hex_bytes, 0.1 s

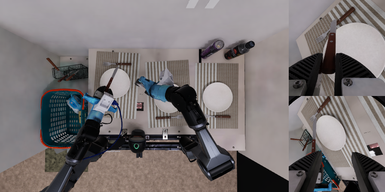R -4 539 49, -53 83 20, 66 55 -52, 56. L -198 587 43, 7 66 74, 75 46 -48, 17. Camera 761, 1 100 2, 100 -1 0

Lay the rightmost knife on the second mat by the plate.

7F17D08878077D085D6BD86686F80C7C1855872FFF
